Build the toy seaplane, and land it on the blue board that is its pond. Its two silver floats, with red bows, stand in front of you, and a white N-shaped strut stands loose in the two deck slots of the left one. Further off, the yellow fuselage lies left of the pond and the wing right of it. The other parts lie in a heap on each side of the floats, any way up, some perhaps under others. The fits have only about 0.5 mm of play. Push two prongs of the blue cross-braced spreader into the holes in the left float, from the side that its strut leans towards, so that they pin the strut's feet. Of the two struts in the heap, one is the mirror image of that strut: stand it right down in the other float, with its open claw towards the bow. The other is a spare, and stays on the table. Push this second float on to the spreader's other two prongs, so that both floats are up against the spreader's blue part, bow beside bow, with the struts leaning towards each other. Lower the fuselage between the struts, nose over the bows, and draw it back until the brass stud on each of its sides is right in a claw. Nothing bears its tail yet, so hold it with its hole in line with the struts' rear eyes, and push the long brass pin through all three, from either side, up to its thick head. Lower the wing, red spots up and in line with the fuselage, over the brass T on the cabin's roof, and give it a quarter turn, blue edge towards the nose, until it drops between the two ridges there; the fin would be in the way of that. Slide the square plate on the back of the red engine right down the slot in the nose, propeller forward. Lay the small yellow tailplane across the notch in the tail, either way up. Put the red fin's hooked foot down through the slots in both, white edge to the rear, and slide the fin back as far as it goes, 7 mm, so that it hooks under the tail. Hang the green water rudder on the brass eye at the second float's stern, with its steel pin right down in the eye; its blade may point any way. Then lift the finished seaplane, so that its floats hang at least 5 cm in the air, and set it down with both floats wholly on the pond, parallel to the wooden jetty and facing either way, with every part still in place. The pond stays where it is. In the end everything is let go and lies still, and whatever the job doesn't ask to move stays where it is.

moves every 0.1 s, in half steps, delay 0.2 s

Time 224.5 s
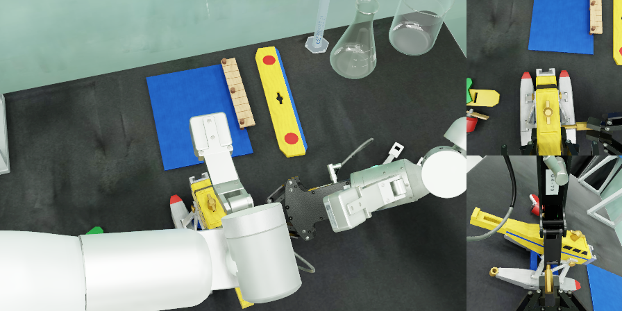C558 R506687338410542493470449581011e613644281 L493684332482587547594500535030e432603279

R487498493
R487498493
R485498493
R485498493
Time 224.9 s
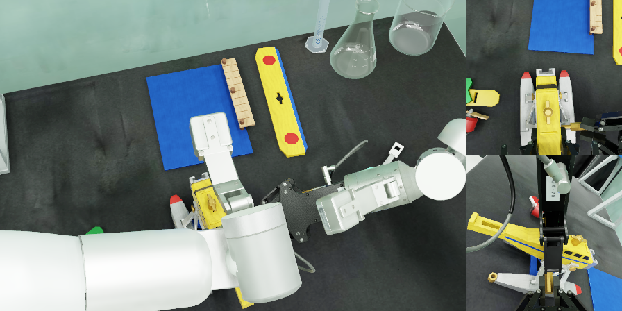C558 R504687337410542493470449581011e612645282 L493684332482587547594500535030e432603279

R485498493
R485498493
R485498493
R489498496
